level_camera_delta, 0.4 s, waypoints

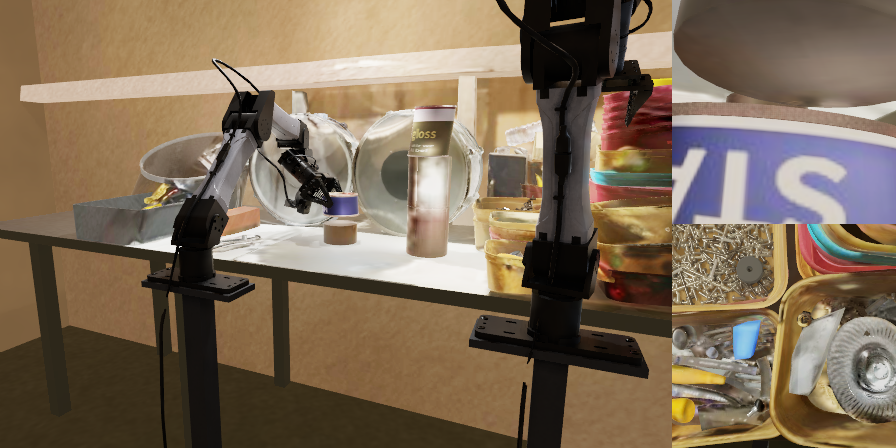R 450 -30 810, 20 88 42, 91 -1 -42, 93. L 0 172 1214, 70 62 -34, 37 8 92, 92. Camera 280, 0 19 98, 100 0 0

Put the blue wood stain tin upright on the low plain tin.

R500500500500500500501 L499524501502501498489
